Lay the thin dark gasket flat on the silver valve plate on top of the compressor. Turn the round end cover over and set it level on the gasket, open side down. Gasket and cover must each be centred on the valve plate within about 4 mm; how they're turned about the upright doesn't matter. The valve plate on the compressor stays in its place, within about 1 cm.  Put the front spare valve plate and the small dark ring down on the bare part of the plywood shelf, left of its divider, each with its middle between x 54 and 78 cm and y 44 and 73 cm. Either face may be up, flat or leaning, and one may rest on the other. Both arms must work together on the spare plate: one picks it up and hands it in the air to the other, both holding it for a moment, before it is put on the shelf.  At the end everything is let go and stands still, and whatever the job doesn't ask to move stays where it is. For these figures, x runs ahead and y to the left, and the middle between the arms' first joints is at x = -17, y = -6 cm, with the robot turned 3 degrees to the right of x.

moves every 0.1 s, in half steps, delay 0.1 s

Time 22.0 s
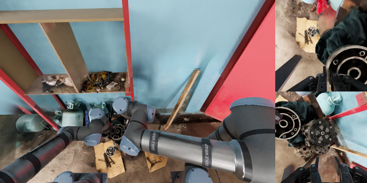C545 R489673360516593532550465579041 L442713344510599503588489546008

R438430542438570562500 L529378596545514403492
R434448541443572568500 L549394598549514396492
R430458540444572570500 L564408595552512390492
R435466537449568567500 L572426583551512396492
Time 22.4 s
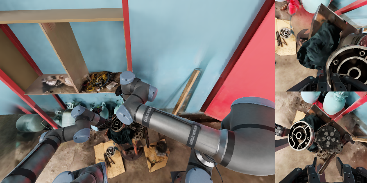C545 R482664365496600504576501565048 L446700354548586516578450536008

R439470536454562562500 L574440573547510402492
R451476528463550549500 L562454556539506420492
R461482522471540539500 L550466543530504437492
R474488515480526524500 L533478529519502459492
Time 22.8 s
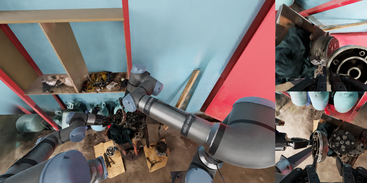C545 R474660369469595489586532540048 L455693363579556527552417520008

R484496509489516514500 L519486518511500476492
R491500504494508507500 L510492510507500487492
R495502503497504503500 L505494505503500495492
R498504502 L502496502
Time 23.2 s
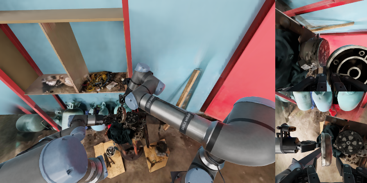C545 R472659370461591487586541530048 L458691365585543529541410514008

R500504500
R500504500
hold
hold
